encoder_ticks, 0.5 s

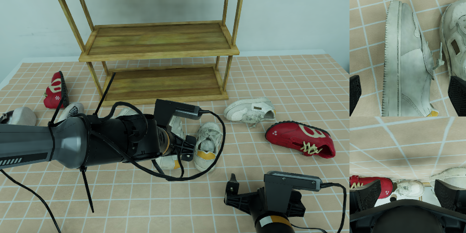R joints 80 95 -11 95 -60 -10, 209 -202 47, 84 -15 -53, 17 98 0, 93. L joints -55 102 -63 39 35 -67, 305 -2 77, 55 -14 -82, -28 -96 -2, 90. Camera 6 -25 496, 68 1 -73, -1 -100 -2
2957,3132,1928,3131,1368,1932,93,1425,3208,1326,2487,2446,1284,90

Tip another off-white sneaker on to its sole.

2957,3132,1928,3131,1368,1932,93,1438,3264,1354,2580,2369,1186,46
